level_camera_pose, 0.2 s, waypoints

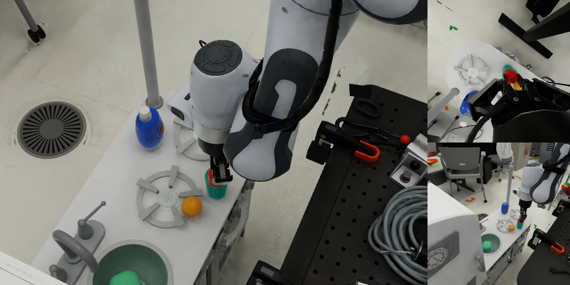R 8 983 540, 0 100 0, 13 0 -99, 35. Camera 1072, 0 85 52, 100 0 0
R502746385500600500513500401035

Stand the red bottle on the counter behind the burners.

R503737385500600500513500401000
